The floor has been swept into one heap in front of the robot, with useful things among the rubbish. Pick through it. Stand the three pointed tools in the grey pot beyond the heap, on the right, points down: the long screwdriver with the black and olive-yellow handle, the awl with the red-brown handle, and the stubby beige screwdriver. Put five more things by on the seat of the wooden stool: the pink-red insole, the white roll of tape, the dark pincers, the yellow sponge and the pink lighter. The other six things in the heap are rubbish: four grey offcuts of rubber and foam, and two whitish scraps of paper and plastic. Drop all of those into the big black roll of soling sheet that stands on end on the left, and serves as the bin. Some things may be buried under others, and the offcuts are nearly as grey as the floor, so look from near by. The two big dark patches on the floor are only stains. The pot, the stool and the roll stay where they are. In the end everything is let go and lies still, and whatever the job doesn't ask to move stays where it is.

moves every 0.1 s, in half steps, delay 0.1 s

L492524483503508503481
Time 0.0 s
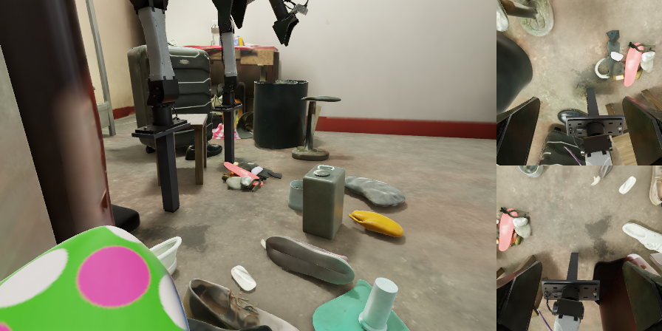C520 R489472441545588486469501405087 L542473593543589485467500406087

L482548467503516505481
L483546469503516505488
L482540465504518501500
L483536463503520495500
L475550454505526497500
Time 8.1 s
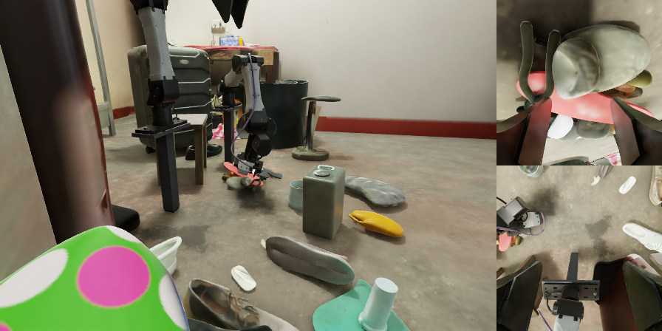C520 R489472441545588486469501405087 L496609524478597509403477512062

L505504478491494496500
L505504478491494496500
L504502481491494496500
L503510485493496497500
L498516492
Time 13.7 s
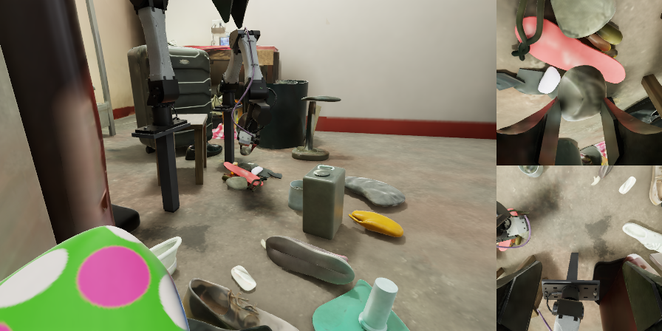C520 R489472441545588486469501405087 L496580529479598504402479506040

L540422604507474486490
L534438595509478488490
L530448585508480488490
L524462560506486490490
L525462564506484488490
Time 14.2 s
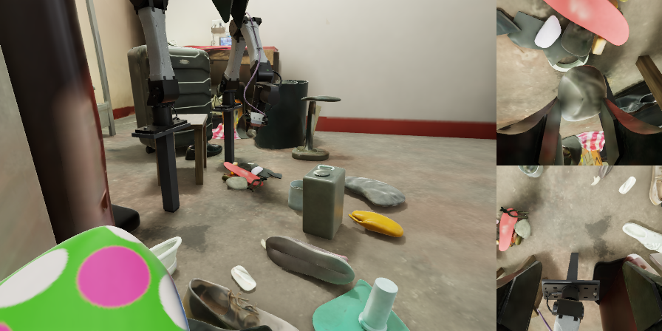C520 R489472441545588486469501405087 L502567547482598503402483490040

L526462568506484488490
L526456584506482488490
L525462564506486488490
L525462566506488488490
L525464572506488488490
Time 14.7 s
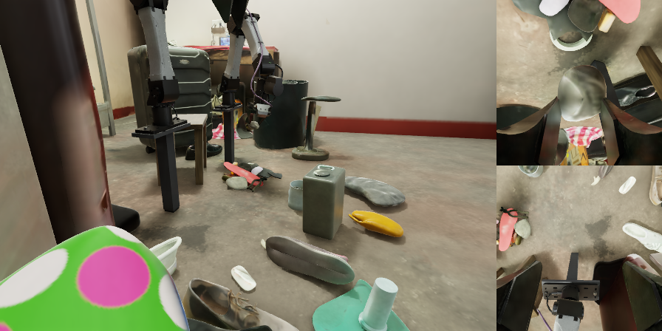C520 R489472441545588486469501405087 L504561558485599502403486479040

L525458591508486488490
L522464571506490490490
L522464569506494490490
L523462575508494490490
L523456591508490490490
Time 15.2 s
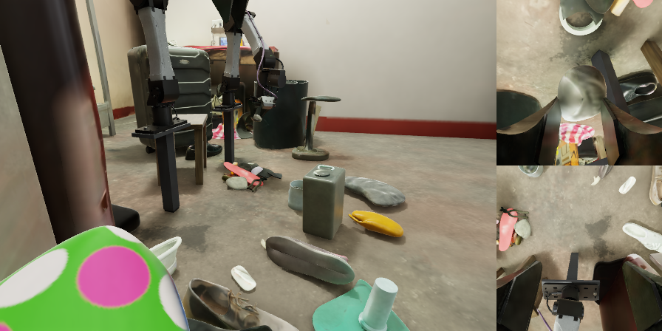C520 R489472441545588486469501405087 L508554570490599499406490468040

L521464573508494490490
L519462572508494492490
L516462578508494492490
L519454592508490492490
L515462575508496492490
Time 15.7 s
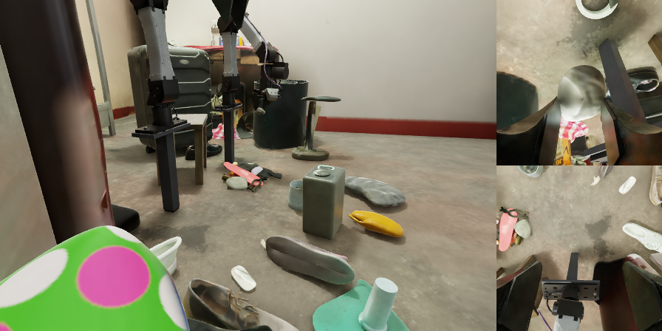C520 R489472441545588486469501405087 L512547582495600498410494457040

L514452587510494491490
L518442605510492491490
L525424628509484488490
L528412631509484486490
L532406628509488484490
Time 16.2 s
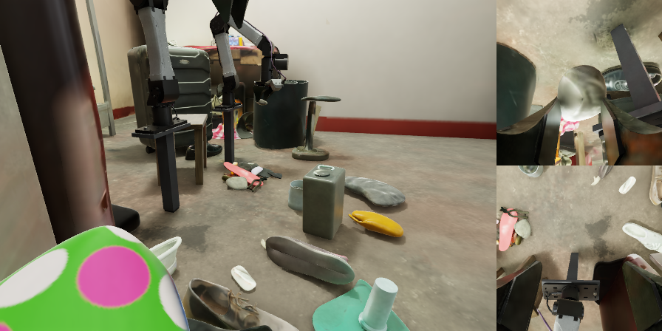C520 R489472441545588486469501405087 L515538601500600498417499444040

L530406629509488484490
L523418616509492488490
L519428600508496490490
L516436589508498490490
L512454563507502494490
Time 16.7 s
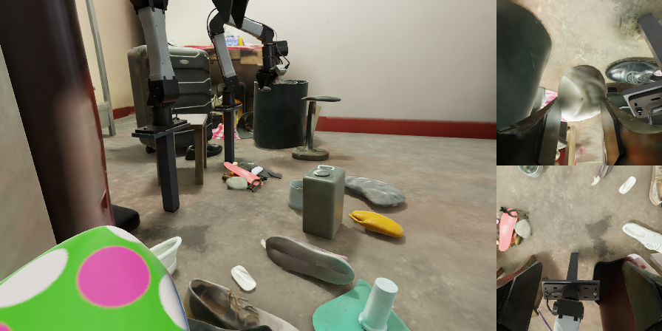C520 R489472441545588486469501405087 L520525621509600500427507432040

L514458562505500495490
L518460568503498495490
L522452585504492491490
L521460565504496491490
L521462563502496491490
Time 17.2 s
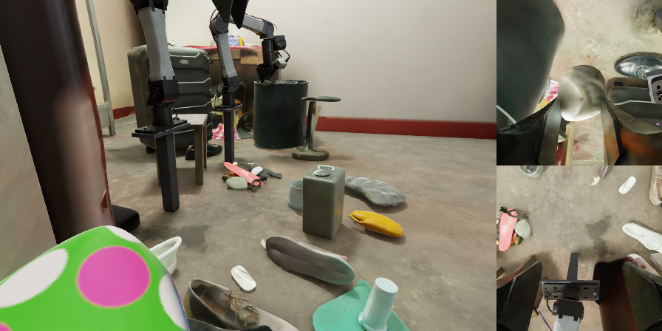C520 R489472441545588486469501405087 L522517637514599503434511426040

L520464569500494492490
L522460587502490489490
L520466569504494491490
L522470567502496491490
L523472573500494492490
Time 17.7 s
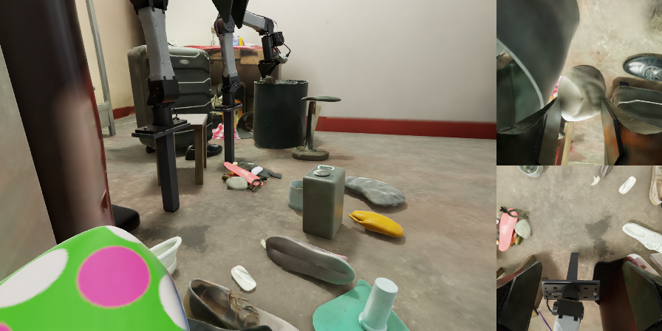C520 R489472441545588486469501405087 L524512649517598504441514421040

L525470593502488489490
L521476573502492491490
L520480569502494489490
L523484575502492489490
L528484594501488487490
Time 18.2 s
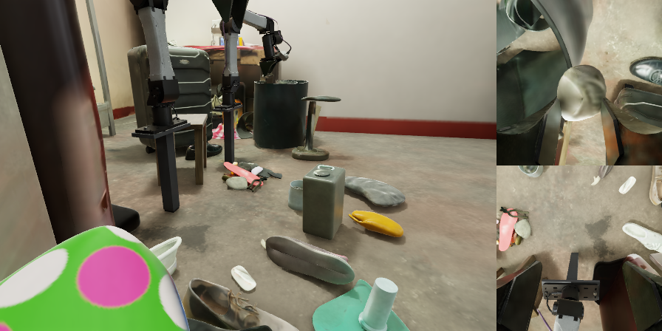C520 R489472441545588486469501405087 L526509661521598504447515416040

L524488577502492489490
L523494575502492489490
L526498578501490487490
L529498590501488487490
L526504586501488487490
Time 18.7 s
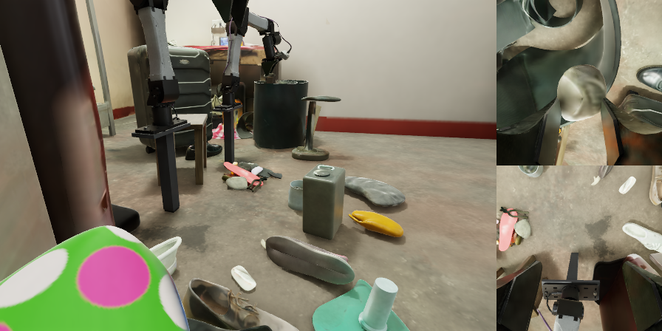C520 R489472441545588486469501405087 L530509676526597504457515411040

L523506575503490487490
L523504563504492489490
L524500558506492488490
L522496550508494490490
L519498547508494490490
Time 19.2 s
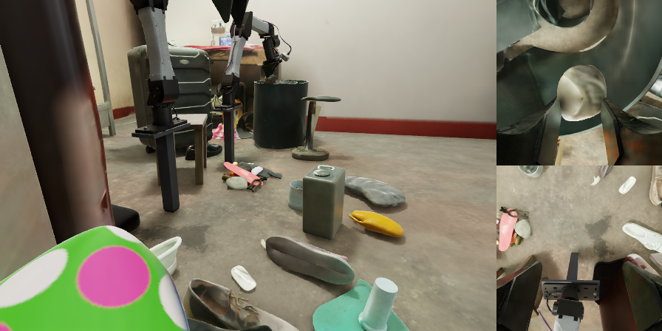C520 R489472441545588486469501405087 L532512685528596503462514408040

L517498545508494490490
L519498549508492490490
L520498551508492490490
L520498551510492490490
L520498551510492490490
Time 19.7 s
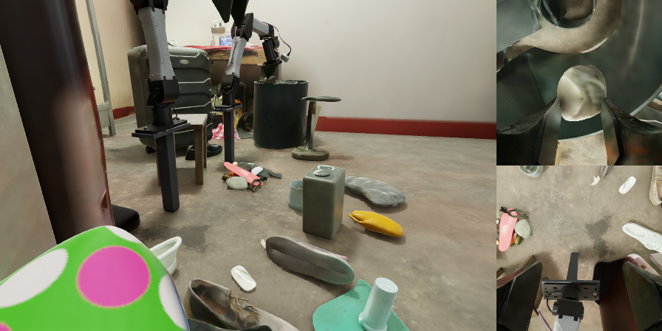C520 R489472441545588486469501405087 L532513688529596502464513408040

L517498545510494490490
L518496541508494490490
L517494537508496492490
L516492535508496492535
L514492534508496492535
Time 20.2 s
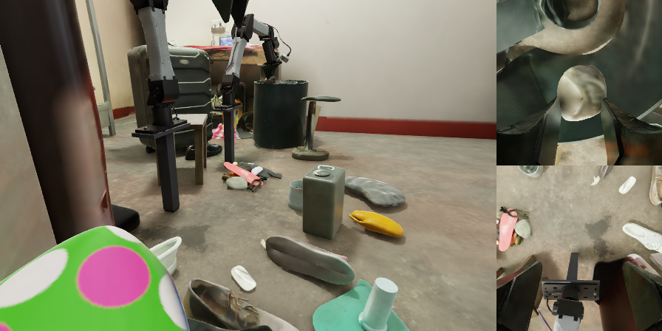C520 R489472441545588486469501405087 L533514690530595503466514407040

L514492534508496492532
L513494528509496494500
L508498519505498497500
L506500509
L503500505
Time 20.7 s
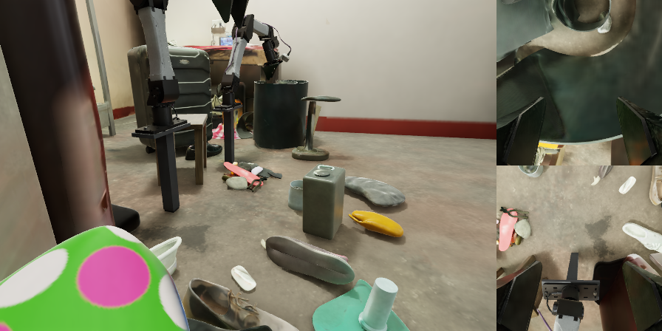C520 R489472441545588486469501405087 L534513694533594507468518407074

hold
hold
hold
hold
L495490470501508504475
L492482440499514506475
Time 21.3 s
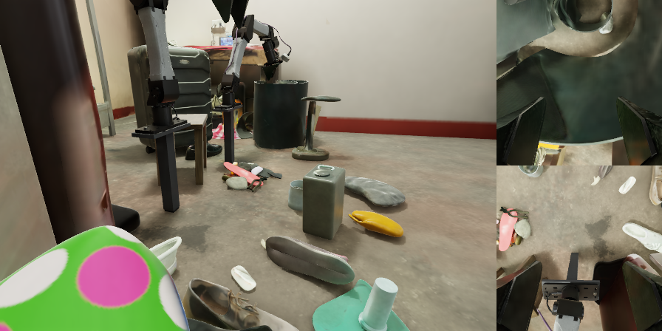C520 R489472441545588486469501405087 L535513694534594507468518407070

L490482439499514506484
L487476417502520508500
L484470405504526509500
L479472392505530513500
L476478388507530513500
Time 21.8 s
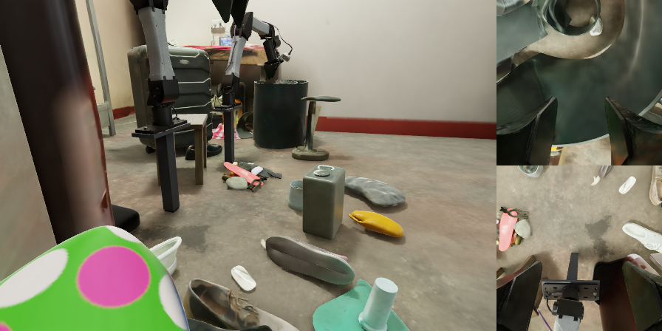C520 R489472441545588486469501405087 L535513686533594504463517409050

L470490388506530515500
L466498389504530518500
L471498418506524515500
L471506420506522515500
L466512415506524515500
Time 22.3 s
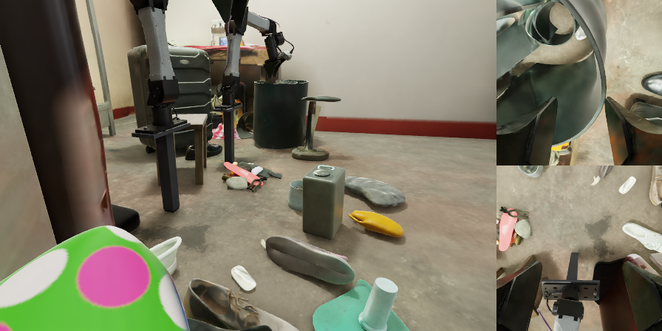C520 R489472441545588486469501405087 L535510667529596501447517417050

L465518401506526515500
L472508424509522510500
L476512430509522510500
L476520430509520510500
L474530416509524512500
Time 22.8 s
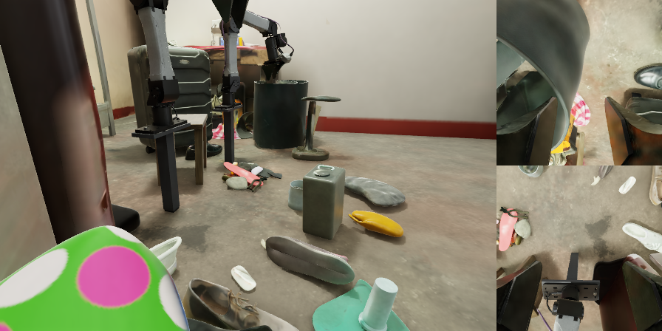C520 R489472441545588486469501405087 L532514652522597498435513425050

L477520436508518508500
L478520439510516508500
L478524439510516508500
L474536422509520510500
L476526440508516508500
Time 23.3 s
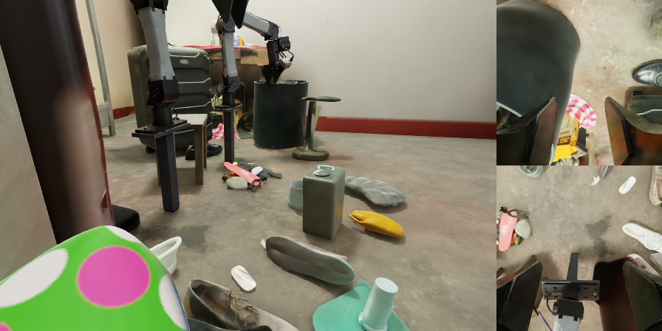C520 R489472441545588486469501405087 L531520637517598496424511436050

L475528444510514508500
L476532442510514508500
L473542428510518508500
L475530446508514506500
L477532452510512506500
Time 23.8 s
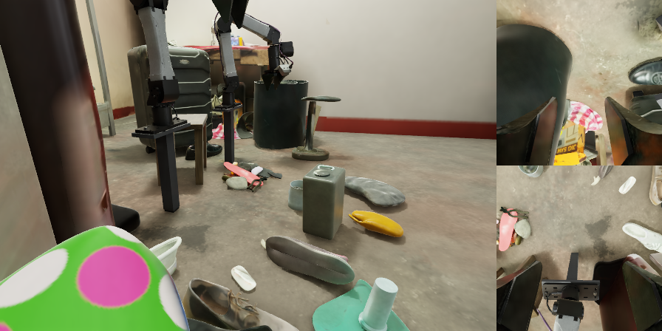C520 R489472441545588486469501405087 L530527623511599495415507448050

L480534449509514504500
L475546434510518508500
L475536452508514506500
L478538456508512506500
L477544452508512508500
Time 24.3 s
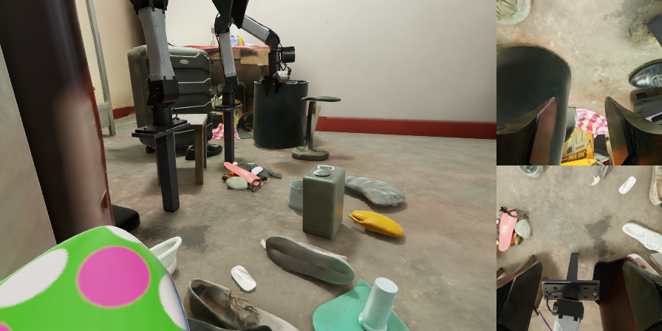C520 R489472441545588486469501405087 L529533610508600495409505458050

L472556439509518512500
L471548453509514512500
L474548459509510510500
L475548454508512508500
L470556441509518510500
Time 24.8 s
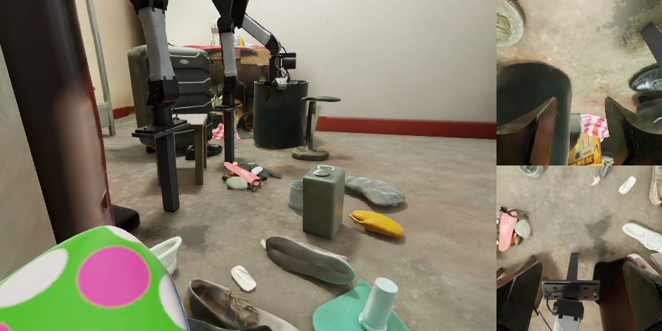C520 R489472441545588486469501405087 L528539600504600496406502467050

L470546460509514510500
L473544461509512510500
L473546455508512508500
L470552441509518510500
L474540457508514508500
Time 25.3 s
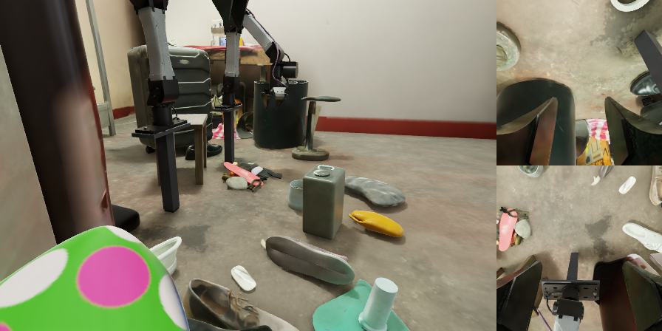C520 R489472441545588486469501405087 L526549586497600498402497479050

L479536455508514506500
L486534448505516505500
L486538431506520507500
L488528447503516505500
L490528447503516505500
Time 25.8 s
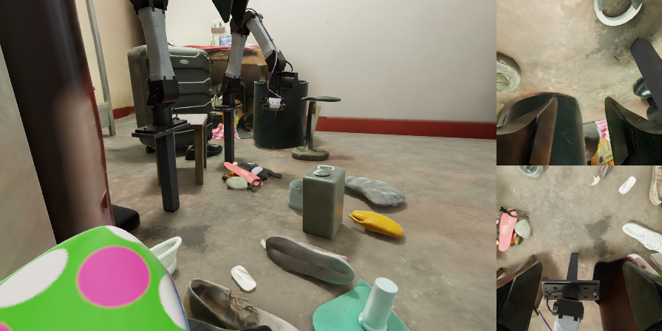C520 R489472441545588486469501405087 L524558574492600502401492492050

L489530443503518505500
L488538429504522507500
L484528446504518507500
L482528451504518507500
L482530449504518509500
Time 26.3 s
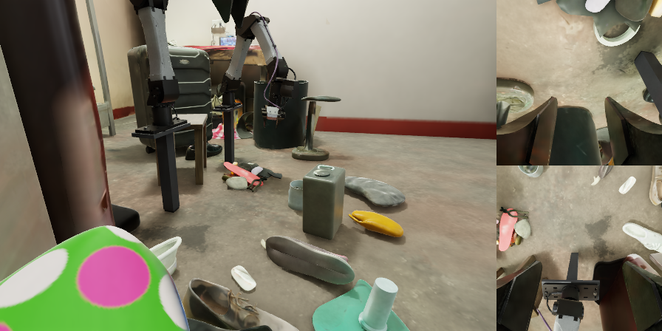C520 R489472441545588486469501405087 L524565561490599503401490503050

L481538435504524509500
L477530452504520509500
L476530456504520509500
L475534454504520509500
L476544442505524511500
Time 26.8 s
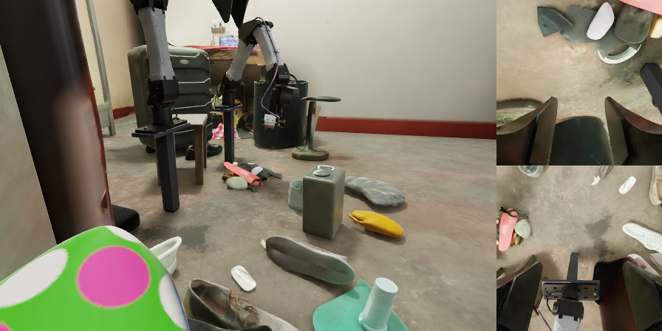C520 R489472441545588486469501405087 L524572548488599504402488514050

L472534459507522511500
L468538466507524511500
L466542469507524511500
L465550463507526513500
L465542473509524512500
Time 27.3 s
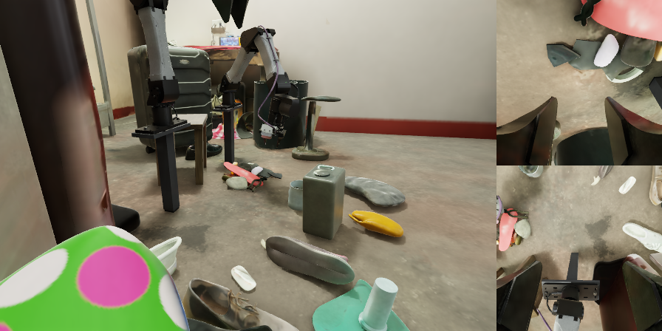C520 R489472441545588486469501405087 L523581535486599504404486525050

L465540490509520510500
L466536504509516510500
L468536512510514508500
L472536511508514508500
L475528506505512505500
